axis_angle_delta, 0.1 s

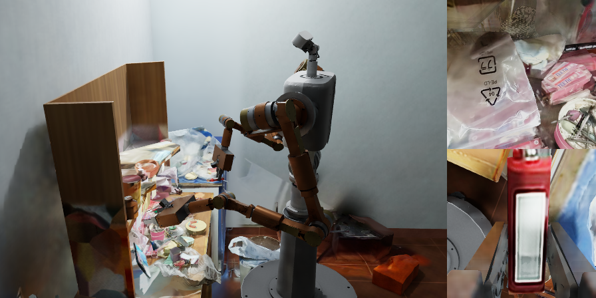R 402 -124 64, 15 14 -98, 68 -74 0, 17. L 419 469 150, 93 2 -37, 1 -100 -1, 84. Camera -334 1658 920, 35 -87 -34, -93 -37 0

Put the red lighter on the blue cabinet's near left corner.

right position: 0.0 -1.8 -0.7; rotation: -0.01 0.00 -1.00 8.6; gripper: 0.4
left position: 0.0 0.0 0.0; rotation: 0.49 -0.85 -0.18 0.1
